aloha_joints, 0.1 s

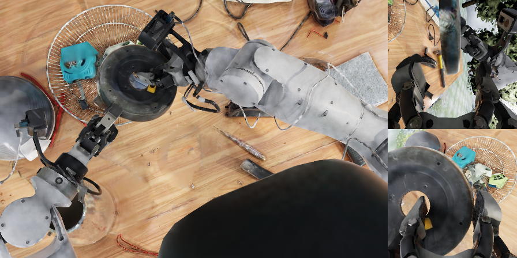R joints -46 -59 44 -100 -32 13 47, 517 -17 282, 57 60 -56, 57 -78 -26, 70. L joints 87 -85 -93 -114 13 12 -62, 432 92 316, 57 -78 -26, -6 -35 93, 74. Camera 180 26 1110, 21 -9 -97, -39 -92 0
[1.513, -1.476, -1.622, -1.986, 0.233, 0.218, -1.088, 0.62, -0.811, -1.023, 0.776, -1.752, -0.552, 0.220, 0.826, 0.58]

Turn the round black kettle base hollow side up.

[1.485, -1.493, -1.590, -1.952, 0.256, 0.215, -1.065, 0.62, -0.811, -1.023, 0.776, -1.752, -0.552, 0.220, 0.826, 0.24]
